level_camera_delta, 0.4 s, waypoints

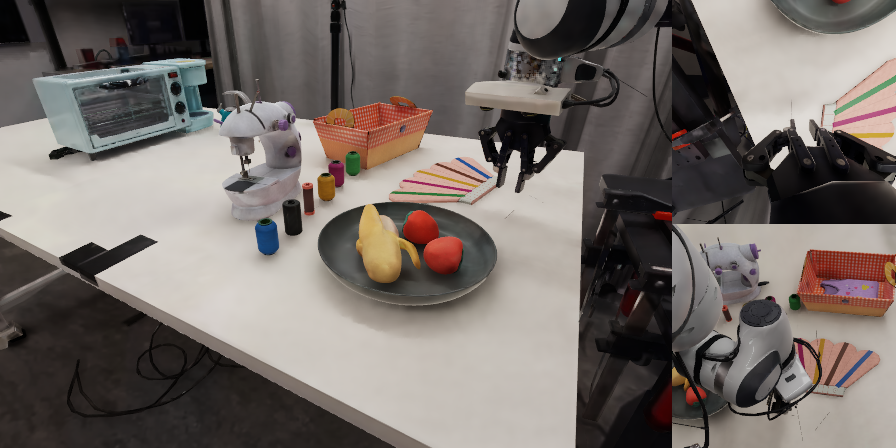R 301 267 612, 1 100 1, -71 0 71, 30. Camera 320, -1 49 87, 100 3 0

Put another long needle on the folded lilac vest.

R503542488499493501499
